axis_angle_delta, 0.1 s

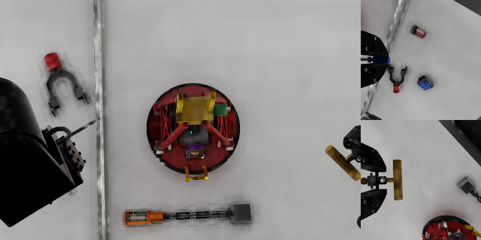R 368 -294 160, 32 20 -93, 66 65 37, 30. L 405 193 195, 38 12 -92, 82 43 39, 11. Camera 203 11 1071, 25 -2 -97, -8 -100 0

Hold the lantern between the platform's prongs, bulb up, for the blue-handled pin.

right position: 1.1 0.5 4.0; rotation: 0.04 -0.55 0.84 15.5; gripper: 0.0
left position: 2.5 -4.4 3.9; rotation: 0.25 -0.59 -0.76 14.9; gripper: 0.0
